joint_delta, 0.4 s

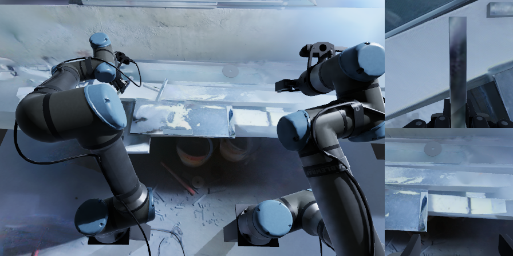R joints -73 -54 -111 -78 84 14, 373 -358 435, 48 2 -88, 2 -100 -1, 87. L joints -75 -113 -97 -60 91 41, 617 335 106, 0 -1 -100, -44 -90 0, 19. Camera -92 -35 1033, 47 0 -88, 1 -100 0

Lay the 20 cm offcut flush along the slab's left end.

R500500500500500500501 L463579343574502274481
